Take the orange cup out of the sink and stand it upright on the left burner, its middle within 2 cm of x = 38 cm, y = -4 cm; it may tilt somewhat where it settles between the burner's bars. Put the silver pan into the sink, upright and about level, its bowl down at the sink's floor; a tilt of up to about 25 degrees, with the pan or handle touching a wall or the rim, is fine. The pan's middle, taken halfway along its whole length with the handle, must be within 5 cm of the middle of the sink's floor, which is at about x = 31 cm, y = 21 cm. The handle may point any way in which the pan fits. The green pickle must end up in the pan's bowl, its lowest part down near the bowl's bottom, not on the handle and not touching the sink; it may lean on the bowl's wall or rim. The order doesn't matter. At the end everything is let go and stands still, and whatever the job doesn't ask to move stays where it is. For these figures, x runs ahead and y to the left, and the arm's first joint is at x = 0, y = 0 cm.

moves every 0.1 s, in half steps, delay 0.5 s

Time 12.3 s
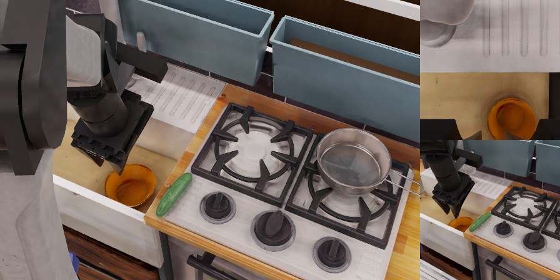C554 R462668359507595529590506457032

hold
hold
R500500496
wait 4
R500520500
R498538502
R498554502
R499558508
R499548510508500499500
R501538512510500499500
R500526514510502499500
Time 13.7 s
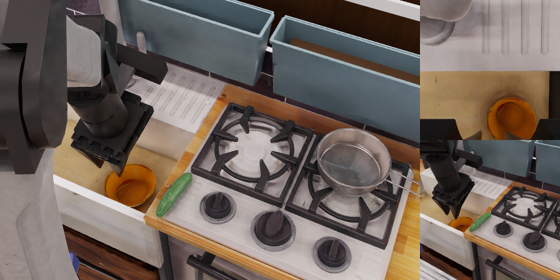C554 R462669358507596527590505457032

R502518514510502499500
R503514512508502499500
R501510508506502499500
R502510504
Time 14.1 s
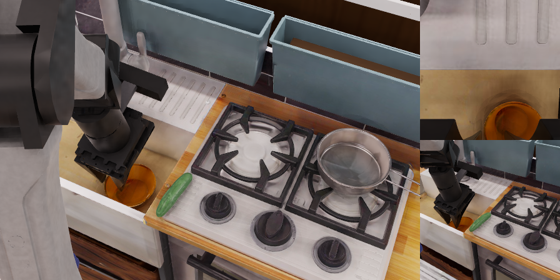C554 R461677357507597525590504458032

R502510504
R504508504
R504508504
R504506502504500498468
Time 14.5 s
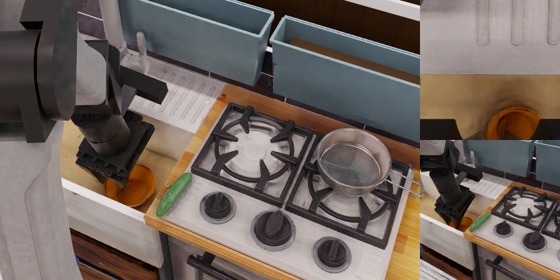C554 R461679358507596527590505458032

R502504500502500500468
R502502500502500500481
R502504498500500500484
R502502498500500500484
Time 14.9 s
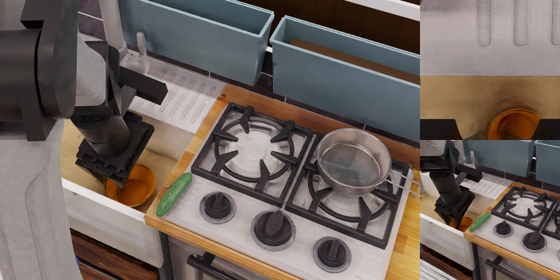C554 R461679358507596527590506458032

R502502498500500500484
R504482498
R504462498
R511432495
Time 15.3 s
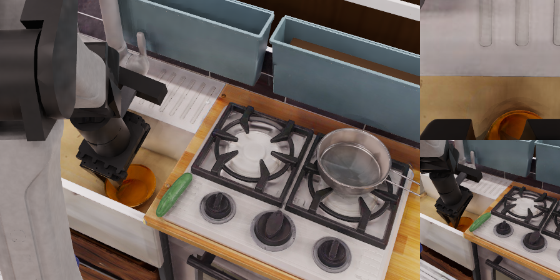C554 R461680359507596528590506458016

R517406490
R520402486498500502488
R520406486496500502492
R515432492496498502495
R511450495498496502495
R506462499500496502495
R504464500
